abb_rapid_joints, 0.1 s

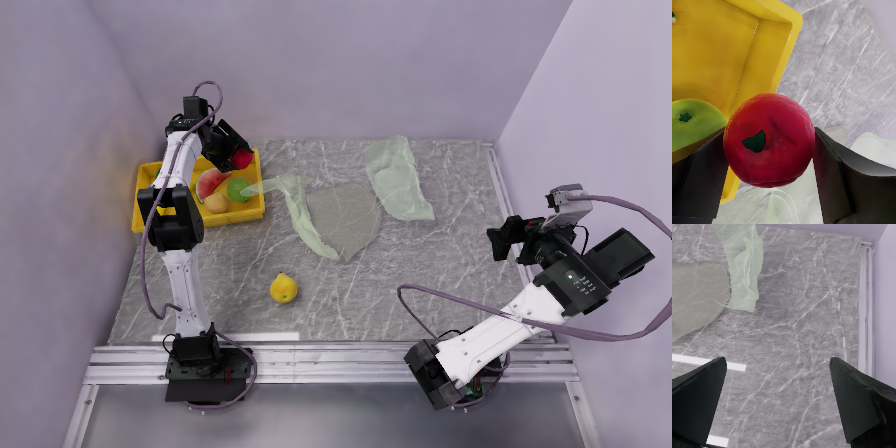R joints -62 47 74 -73 -65 -43, 187 -349 345, 94 16 -31, 17 -99 2, 84. L joints 4 134 126 -50 18 -43, 560 276 131, 53 -27 -80, 51 -66 56, 63. Camera -177 8 952, 52 -1 -85, -1 -100 1
T_ROB_R: MoveAbsJ [-62.5,46.8,74.5,-73.3,-64.6,-43.1], vmax, fine, tool0;
T_ROB_R: g_MoveTo 84.1;
T_ROB_L: MoveAbsJ [4.4,134.0,126.1,-49.5,18.0,-42.9], vmax, fine, tool0;
T_ROB_L: g_MoveTo 62.7;

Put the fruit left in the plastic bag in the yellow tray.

T_ROB_R: g_MoveTo 84.7;
T_ROB_L: MoveAbsJ [5.7,139.9,129.2,-47.7,13.2,-46.8], vmax, fine, tool0;
T_ROB_L: g_MoveTo 55.1;
